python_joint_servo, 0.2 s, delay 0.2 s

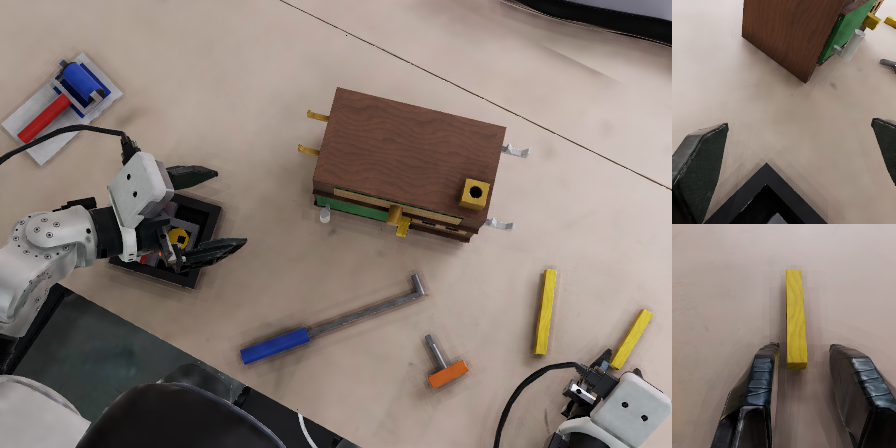R joints -1 -57 16 -8 62 6 -20, 300 -277 10, 86 -7 -50, -8 -100 1, 31. L joints 13 35 16 -28 -35 34 -38, 233 160 52, 68 -61 -39, -55 -79 27, 82. Camera 146 -27 832, 17 10 -98, 50 -87 0
right.servo_j([-0.010, -0.998, 0.287, -0.135, 1.077, 0.109, -0.354])
right.gripper.move(0.031)
left.servo_j([0.222, 0.612, 0.287, -0.491, -0.615, 0.601, -0.666])
left.gripper.move(0.082)

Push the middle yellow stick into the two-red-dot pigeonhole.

right.servo_j([-0.016, -0.991, 0.293, -0.136, 1.075, 0.107, -0.353])
